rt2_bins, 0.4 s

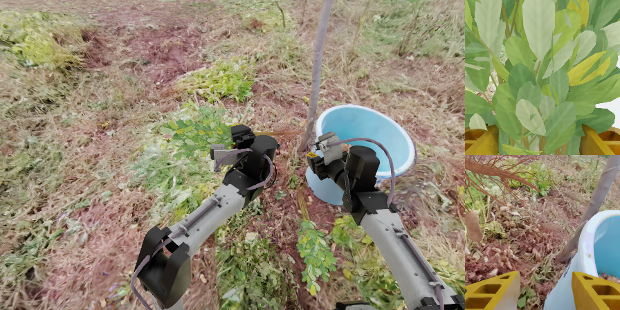R 413 -202 346, 95 20 -25, 28 -91 31, 37. L 448 63 385, 92 37 -8, 8 -1 100, 50. Camera -106 78 876, 69 -1 -72, -2 -100 0

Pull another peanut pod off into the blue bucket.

0 119 157 114 135 119 149 153 128 128 128 128 128 128 224
